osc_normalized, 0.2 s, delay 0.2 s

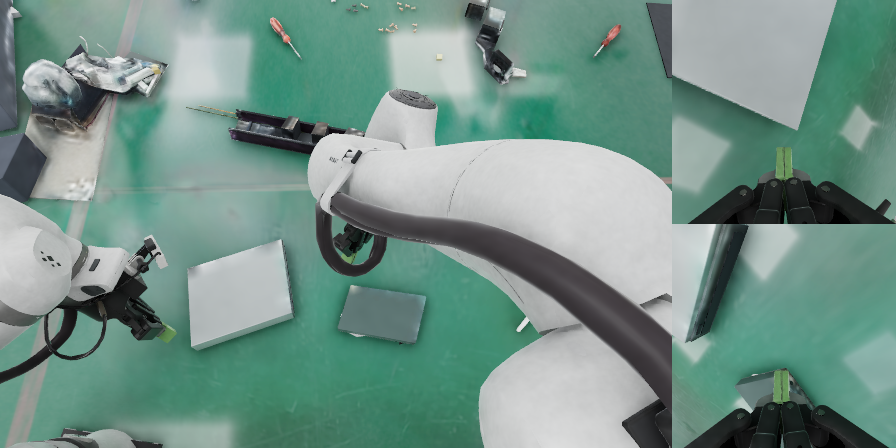R 425 -19 72, -35 19 -92, 73 -55 -39, 0. L 234 278 74, -19 -50 -85, -55 -66 51, 0. Camera 120 -39 851, 43 6 -90, 15 -99 0

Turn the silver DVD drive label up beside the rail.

[-0.094, 0.111, 0.020, 0.061, 0.027, 0.221, 0.99, 0.000, 0.000, 0.000, 0.000, 0.000, 0.000, 1.00]
